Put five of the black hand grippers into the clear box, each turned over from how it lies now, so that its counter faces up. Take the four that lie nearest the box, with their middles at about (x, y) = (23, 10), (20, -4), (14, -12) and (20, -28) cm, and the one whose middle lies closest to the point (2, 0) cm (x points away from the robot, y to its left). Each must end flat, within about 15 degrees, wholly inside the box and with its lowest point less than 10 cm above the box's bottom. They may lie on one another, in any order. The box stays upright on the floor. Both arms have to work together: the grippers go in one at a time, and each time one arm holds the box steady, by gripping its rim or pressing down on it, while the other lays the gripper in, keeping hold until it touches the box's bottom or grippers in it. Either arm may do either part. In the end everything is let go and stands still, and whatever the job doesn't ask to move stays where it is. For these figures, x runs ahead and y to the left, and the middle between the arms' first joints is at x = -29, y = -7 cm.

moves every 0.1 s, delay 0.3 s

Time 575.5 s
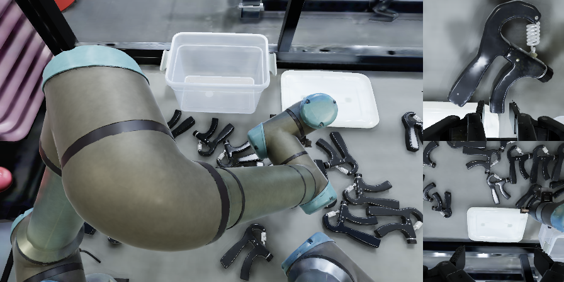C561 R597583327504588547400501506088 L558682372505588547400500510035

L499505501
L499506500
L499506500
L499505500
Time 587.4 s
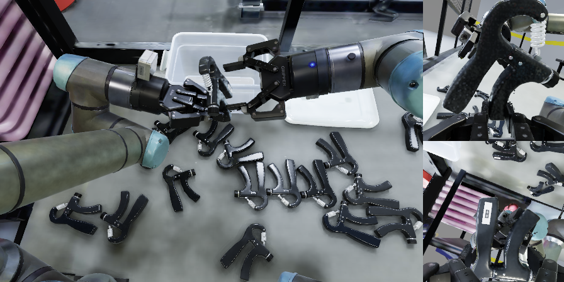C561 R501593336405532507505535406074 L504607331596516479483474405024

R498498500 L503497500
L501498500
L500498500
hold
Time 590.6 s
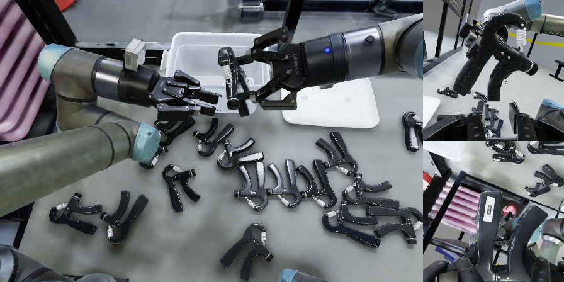C561 R506589337407537504509532406061 L500602331596516479483474405035

R509533537487494476490
R510539547487497473490
R510543555489500471490
R509546563492503470490
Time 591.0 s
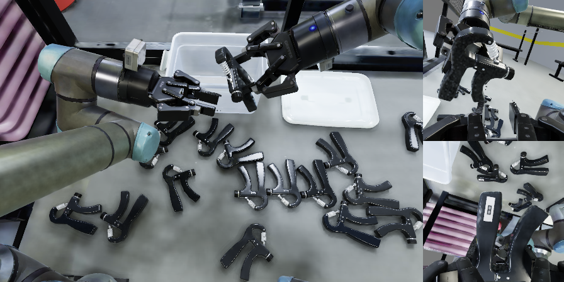C561 R509598347418557490522514404061 L500602331596516479483474405035

R508547569495505470490
R505547573498508470490
R501545575500510471490
R497542573503512474490
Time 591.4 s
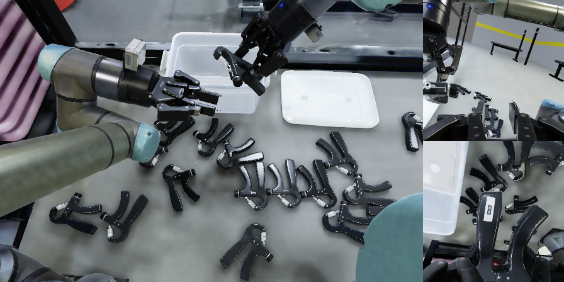C561 R512613368444581484522495402061 L500602331596516479483474405035

R494538568505512477490
R493532559506511481490
R492526549506510485490
R493519537505508489490
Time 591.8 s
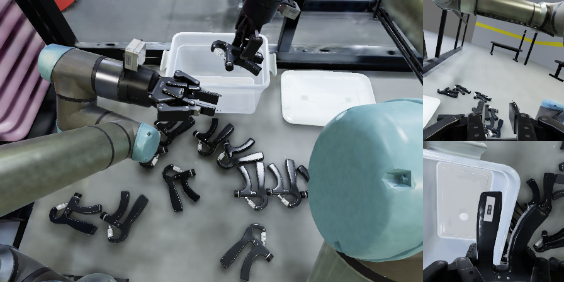C561 R512628395472596492505493400061 L500602331596516479483474405035

R494512522503505494490
R497506510501502497490
R499503502
hold
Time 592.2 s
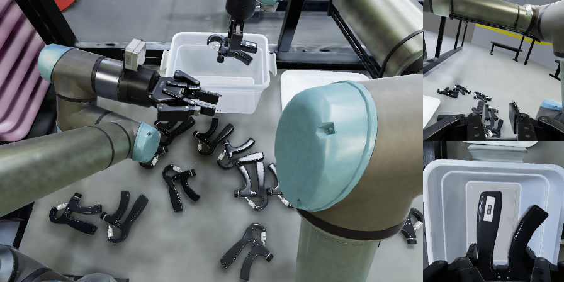C561 R509635410487599500494500400061 L500602331596516479483474405035

hold
hold
hold
hold
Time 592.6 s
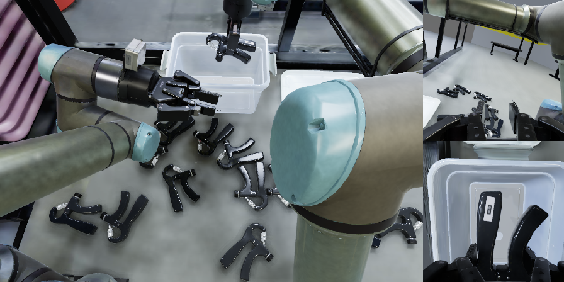C561 R509636410488599500494500400061 L500602331596516479483474405035

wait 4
L501502504501499501500
L503506515502498503500
L505512531504495506500
L506518547506493510500
L504527559508491514500
L499533565509492517500
L493539567509493520500
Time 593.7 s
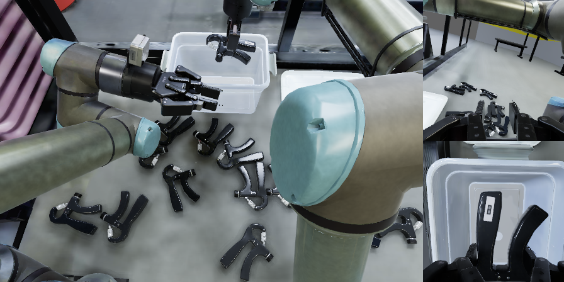C561 R509636410488599500494500400061 L501605340596523484490477403035

L486542565509496523500
L479544559509498526500
L472543551509501526500
L467540542507504526500
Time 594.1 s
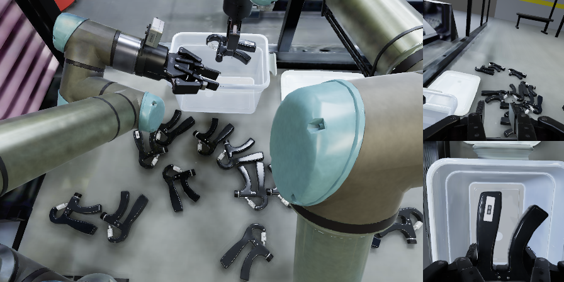C561 R509636410488599500494500400061 L499618364589546497503487401035

L464535533506506524500
L464529525504507522500
L467523517503507519500
L474516512501507515500
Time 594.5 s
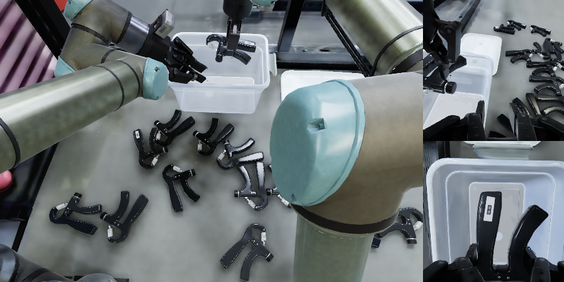C561 R509636410488599500494500400061 L488632380569572499501498400035

L484509506500505509500
L493505503500502504500
L498502501
hold
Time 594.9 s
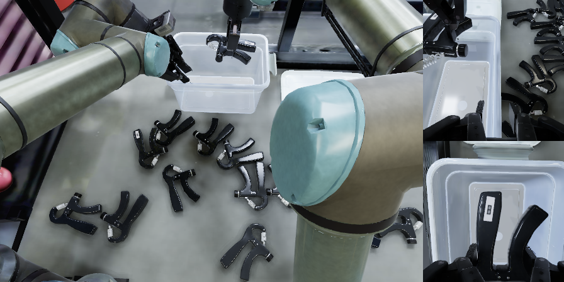C561 R509636410488599500494500400061 L478639385553585496493500400035

hold
hold
L501504500
L501507499
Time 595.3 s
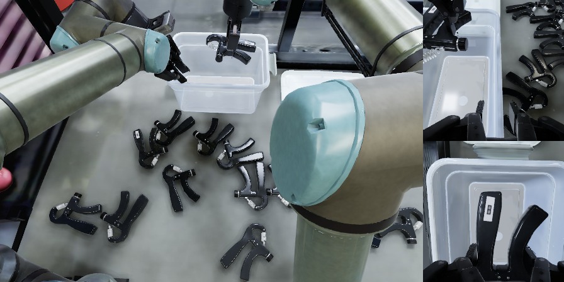C561 R509636410488599500494500400061 L477639385553585497493500400035

L501510498
L501510498
L501509498
L501508498
L500507498
L500506499
